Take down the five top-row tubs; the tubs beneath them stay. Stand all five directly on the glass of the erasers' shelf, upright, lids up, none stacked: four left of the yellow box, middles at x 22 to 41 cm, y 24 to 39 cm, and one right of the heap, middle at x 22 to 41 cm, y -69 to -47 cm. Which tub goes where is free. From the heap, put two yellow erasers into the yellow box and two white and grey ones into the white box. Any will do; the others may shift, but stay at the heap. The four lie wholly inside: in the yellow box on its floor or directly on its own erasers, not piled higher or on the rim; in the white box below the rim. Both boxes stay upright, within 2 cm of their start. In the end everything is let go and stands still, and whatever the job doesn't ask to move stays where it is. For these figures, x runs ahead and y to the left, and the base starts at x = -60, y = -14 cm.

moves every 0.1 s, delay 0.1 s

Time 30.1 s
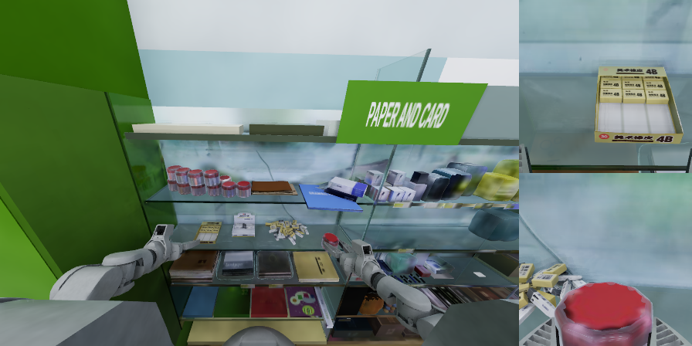C521 R597645393485530594599500516070e609590232 L417641383497556582600500504119e414592230 E500522

R522507528501503500500
R517506532501503500500
R515505533
R508501522
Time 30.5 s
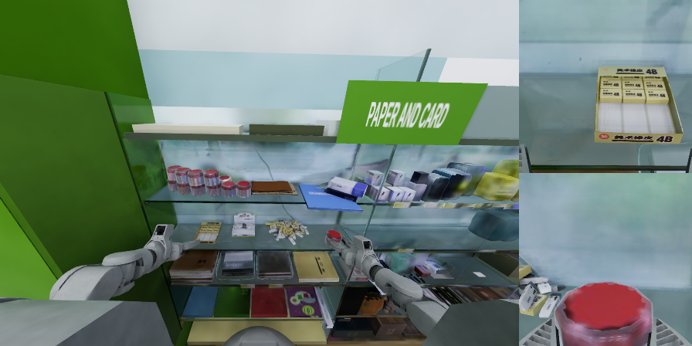C521 R606650405489530595599500512069e606594243 L417641383497556582600500504119e414592230 E500522

R504504518500501499500
R501510516
R502511516
R501508514
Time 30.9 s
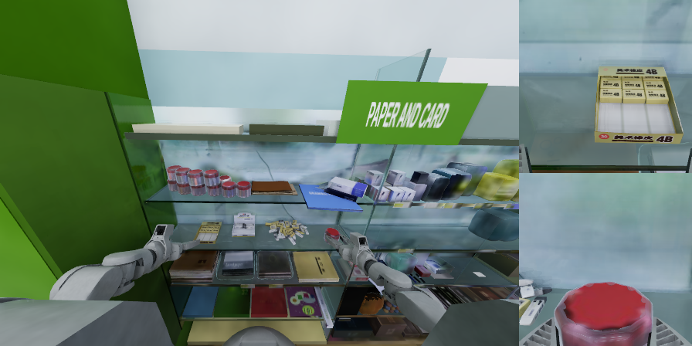C521 R607653411490530595599500510069e603596251 L417641383497556582600500504119e414592230 E500522

R499506511
R498506508
R498505506
R498505505
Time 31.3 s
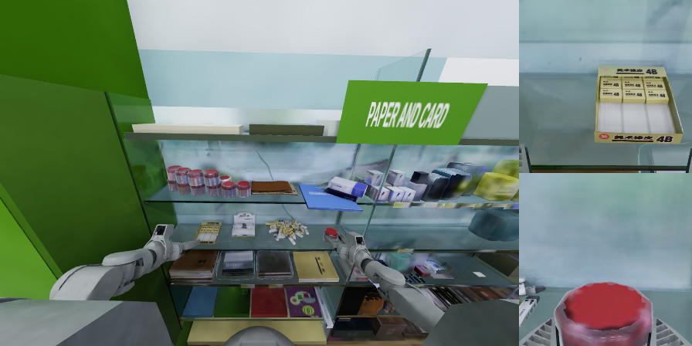C521 R608656414490530595599500510069e601597255 L417641383497556582600500504119e414592230 E500522

R498503504
R498504503
R497505502
R497506502
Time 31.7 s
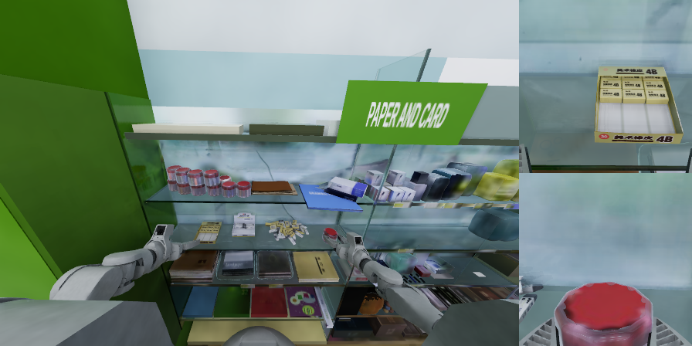C521 R608657416490530595599500510069e599598257 L417641383497556582600500504119e414592230 E500522

R498503501501499500519
R498501501501500500519
R498501500500500499513
R498501500
